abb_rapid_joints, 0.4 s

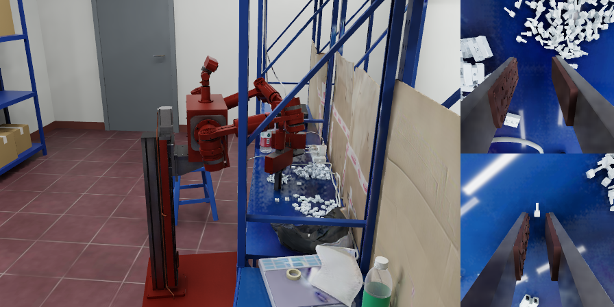R joints 8 96 -14 -78 102 77 -53, 367 -98 13, -1 1 -100, 72 70 0, 14. L joints -24 101 21 -71 -121 76 27, 449 68 51, 0 -1 -100, -98 19 0, 28. Torso joints 586. Base. Camera -27 -1785 804, 10 93 -34, 99 -10 0
T_ROB_R: MoveAbsJ [8.4,95.7,-13.9,-77.9,102.2,77.3,-52.9], vmax, fine, tool0;
T_ROB_R: g_MoveTo 13.6;
T_ROB_L: MoveAbsJ [-23.6,100.9,20.7,-71.1,-121.2,75.5,27.4], vmax, fine, tool0;
T_ROB_L: g_MoveTo 28.3;
Set_torso [586.5];
Set_base [0.0,0.0,0.0];

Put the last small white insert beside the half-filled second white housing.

T_ROB_R: g_MoveTo 0.0;
T_ROB_L: g_MoveTo 27.2;
